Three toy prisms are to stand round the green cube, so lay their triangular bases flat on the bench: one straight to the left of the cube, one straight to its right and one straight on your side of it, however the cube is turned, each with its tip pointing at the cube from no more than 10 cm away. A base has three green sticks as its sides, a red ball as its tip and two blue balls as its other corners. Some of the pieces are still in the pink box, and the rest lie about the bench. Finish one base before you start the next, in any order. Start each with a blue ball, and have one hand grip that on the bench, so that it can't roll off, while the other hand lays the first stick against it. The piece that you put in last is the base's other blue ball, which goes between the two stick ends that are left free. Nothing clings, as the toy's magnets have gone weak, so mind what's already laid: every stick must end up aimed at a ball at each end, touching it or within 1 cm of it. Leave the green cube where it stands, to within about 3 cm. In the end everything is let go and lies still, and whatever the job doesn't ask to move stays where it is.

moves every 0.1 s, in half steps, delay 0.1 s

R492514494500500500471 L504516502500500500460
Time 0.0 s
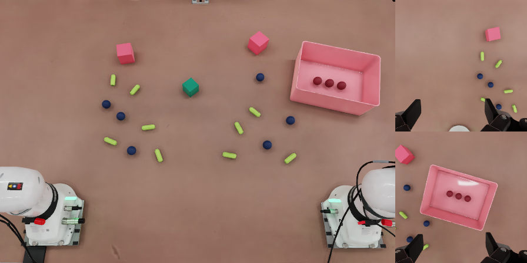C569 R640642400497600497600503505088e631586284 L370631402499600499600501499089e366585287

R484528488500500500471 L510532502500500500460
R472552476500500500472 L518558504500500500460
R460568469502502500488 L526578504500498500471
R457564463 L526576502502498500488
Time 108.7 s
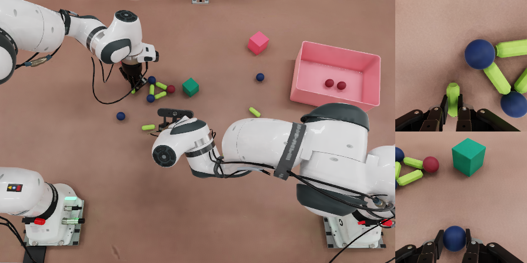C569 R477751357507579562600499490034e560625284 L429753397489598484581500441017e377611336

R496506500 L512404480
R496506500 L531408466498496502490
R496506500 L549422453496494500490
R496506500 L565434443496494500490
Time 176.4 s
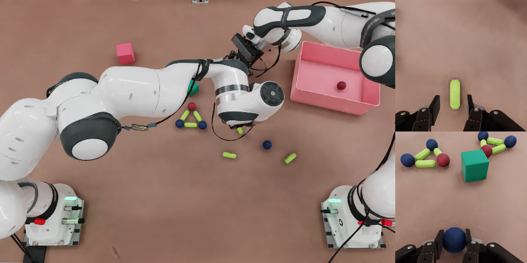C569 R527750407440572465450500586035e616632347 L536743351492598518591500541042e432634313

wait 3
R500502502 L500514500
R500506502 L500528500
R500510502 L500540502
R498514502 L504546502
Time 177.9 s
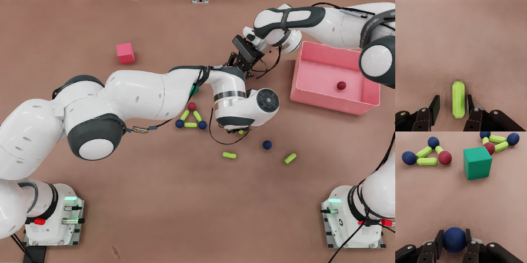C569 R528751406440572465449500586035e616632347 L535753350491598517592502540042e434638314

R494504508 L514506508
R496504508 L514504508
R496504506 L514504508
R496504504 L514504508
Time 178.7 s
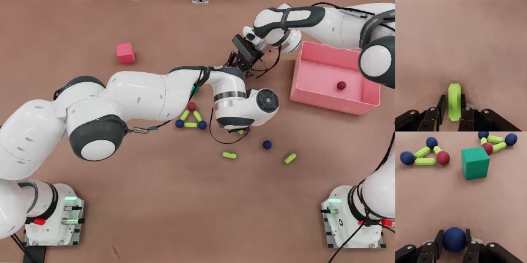C569 R527751407440572465450500587035e616633347 L536753351492598518591500540021e434639314

R498504500 L500500500500500500483
R498504500 L498500500500500500483
R498504500 L496500500500500502483
R500504500
R500504500
R500504498
R500504498
R500504498 L496482498
R500504498 L496464498
R500504498 L492438508498508500490
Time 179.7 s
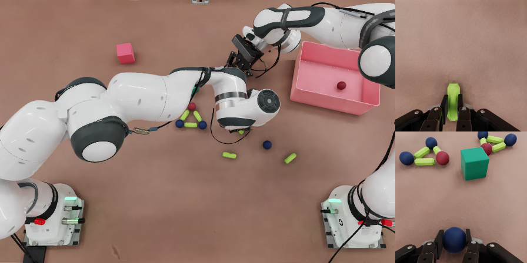C569 R527751407440572465450500587035e616633347 L537753351492598518591500540017e434640314

R500504498 L486414518496518500490
R500504498 L482420514496518502490
R500504498 L470432524494530502490
R500504498 L460450531490540502490
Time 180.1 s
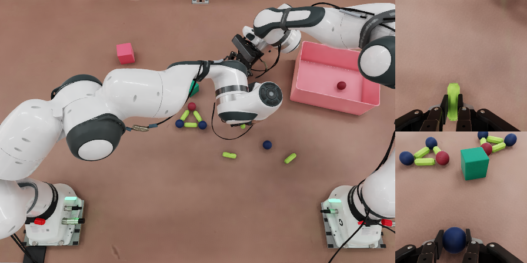C569 R527751407440572465450500587035e616633347 L538745355494598520594499535017e433637314

R500504498 L455470537488550502490
R500504498 L451480543488552502490
R500504498 L453484543490554498490
R500504498 L457486541492556498490
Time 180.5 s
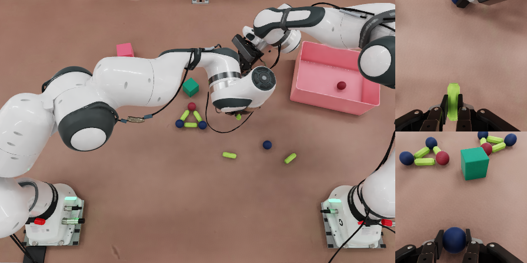C569 R527751407440572465450500587035e616633347 L534742363496598518599502514017e429634319

R500504498 L459484539494558498490
R500504498 L459482539496558498490
R500504498 L459480539498558496490
R500504498 L459480541498558496490
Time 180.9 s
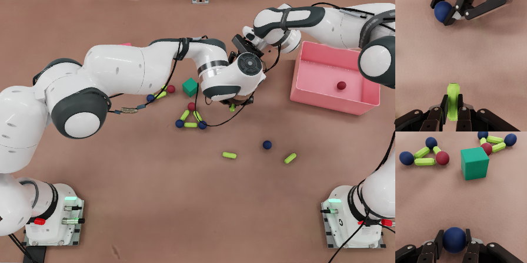C569 R527751407440572465450500587035e616633347 L529743372501599515599501487017e424633324

R500504498 L459480541498558496490
R500504498 L459480541498558496490
R500504498 L461480541500558496490
R500504498 L461480541502558496490
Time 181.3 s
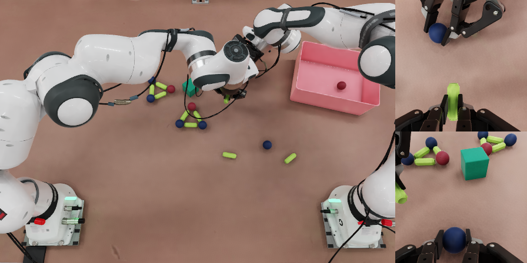C569 R527751407440572465450500587035e616633347 L525743381505599513592500461017e419632330

R500504498 L463482539502558496490
R500504498 L465482539502558494490
R500504498 L467484539502558494490
R500504498 L469486540502558494490
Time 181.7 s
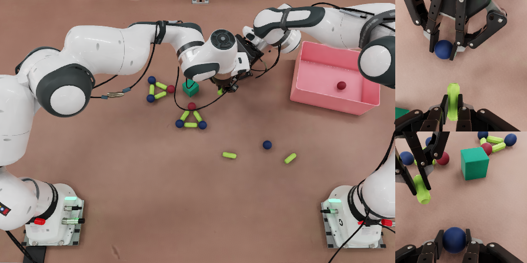C569 R527751407440572465450500587035e616633347 L520742390509599512578500438017e414632334

R500504498 L475494536504554494490
R500504498 L482502532502550492490
R500504498 L494520522502540492490
R500504498 L502532516500534492490
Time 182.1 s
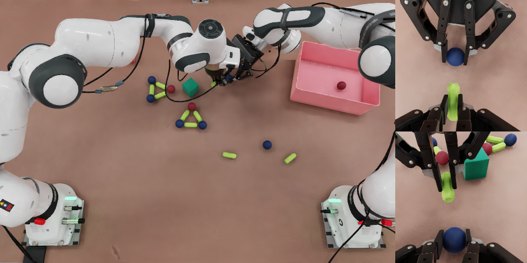C569 R527751407440572465450500587035e616633347 L514742398513599511561501420017e409632338

R500504498 L512538508500524492490
R500504498 L520534504500516494490
R500504498 L524522502500510494490
R500504498 L528512504500506494490
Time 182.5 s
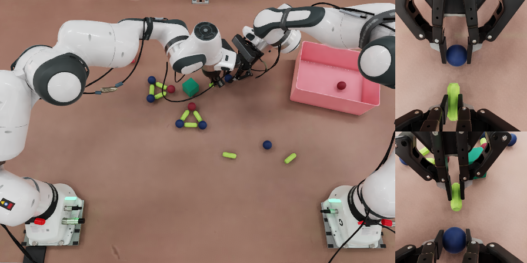C569 R527751407440572465450500587035e616633347 L513749400514599509553501415017e408636341

R500504498 L530506506500506494490
R502504498 L528500506502506494490
R502504498 L526502506502506494490
R500504498 L524502506502506496490
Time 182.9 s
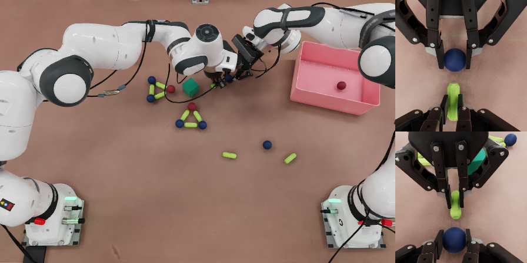C569 R527751407440572465450500587035e616633347 L515751401515598509552500415017e410640341

R500504498 L522502506502506496490
R500504498 L522502506502506496490
R500504498 L520502506502506496490
R500504498 L518500506502506496490
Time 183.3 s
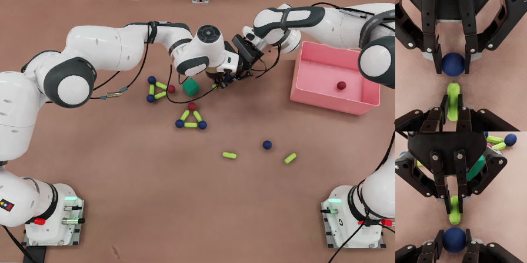C569 R527751407440572465450500587035e616633347 L517753401516598509552500415017e411642342

R500504498 L514496506
R502504498 L512494504
R502504498 L510492502
R502504498 L510492502
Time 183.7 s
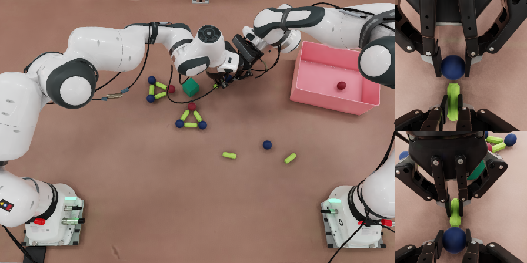C569 R527751407440572465450500587035e616633347 L518754402516598509552500415017e411643342

R502504498 L510492502
R502504498 L510494500
R502504498 L510494500
R502504498 L506496498
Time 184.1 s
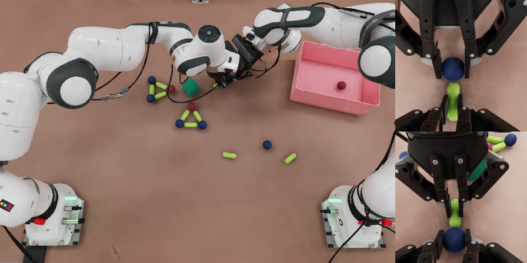C569 R527751407440572465450500587035e616633347 L518753402517598510550500414017e411643342

R502504498 L504498498
R502504498
R502504498
R502504498
R502504498
R502504498
R502504498 L500500502
R502504498
R502504498
R500504498
R502504498 L500502502
R502504498 L500504502
R502504498 L500506502
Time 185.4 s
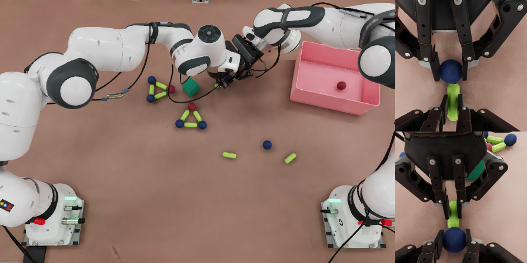C569 R527751407440572465450500587035e616633347 L519753402518598510550500413017e411643342

R502504498 L500508502
R502504498 L500506502
R502504498
R502504498
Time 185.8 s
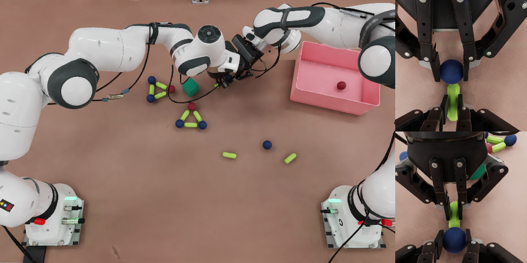C569 R527751407440572465450500587035e616633347 L519754402518598509550499413017e411644342

R502504498
R502504498 L500502500500500502518
R502504498 L500502500500500502518
R502504498 L500502500500500502518
R502504498 L500502500500500502511
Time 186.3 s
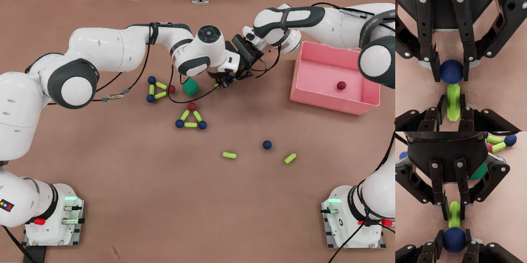C569 R527751407440572465450500587035e616633347 L519754403518598509550499413030e411644342

R502504498 L500500498
R502504498
R502504498 L500496496
R502504498 L498496498
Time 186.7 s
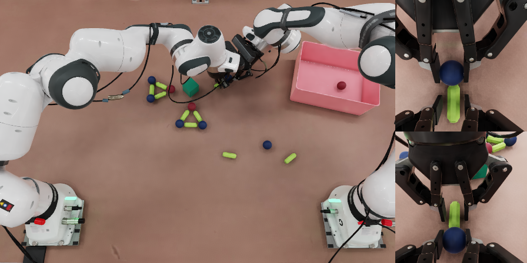C569 R527751407440572465450500587035e616633347 L520754403518598509550499413035e412645342

R502504498
R502504498
R502504498
R502504498 L496480500
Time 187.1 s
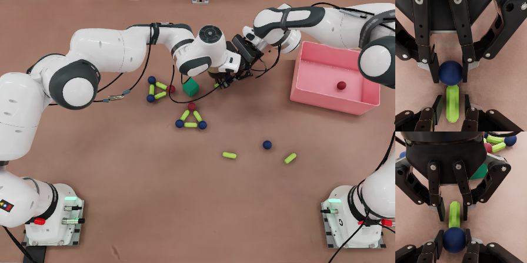C569 R527751407440572465450500587035e616633347 L520754402517598509550500413035e412644342

R502504498 L496462500
R502502498 L482438490
L468416480
L456412473
R502500498500500500523 L427418463496502504500
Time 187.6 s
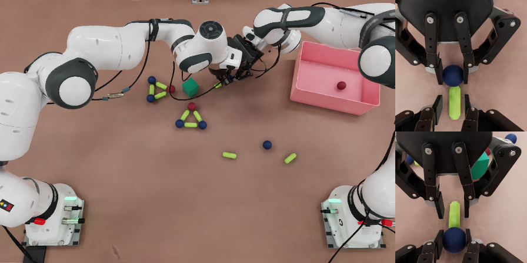C569 R527751407440572465450500587035e616633347 L520747403518598511549501413035e411641341

R502500498500500500523 L405430455494502506500
R502498498500500500523 L391442450492504506500
R502496498500500500517 L405458451492502504500
R502490498500498500505 L399468452492504504507
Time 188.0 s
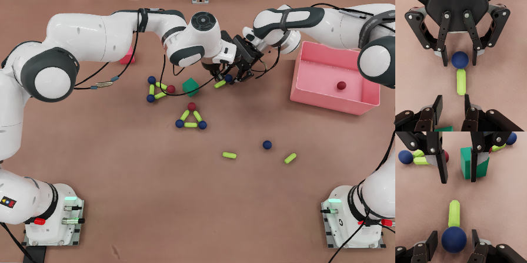C569 R527752407440572466450500587055e616633347 L512737402516598511548502412035e404630340

R502486500 L397474452492506504507
R502482500 L391478452492508504507
R502482500 L407480457494508502500
R502482500 L403484457494508502500
